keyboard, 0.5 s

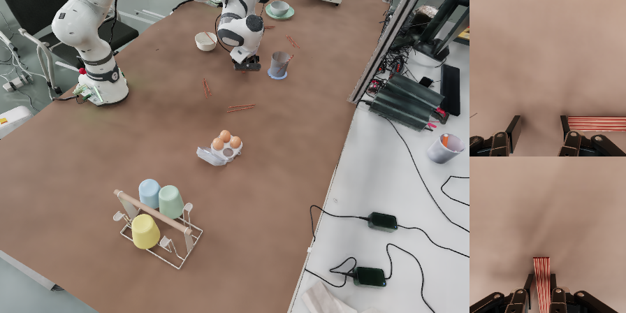R 98 857 1165, -3 90 44, -100 -1 -7, 22. L 90 860 1289, -1 100 5, 6 5 -100, 50. Camera 871, 5 82 58, 100 -6 0

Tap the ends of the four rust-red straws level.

R> x1 L> a1 s1 x1
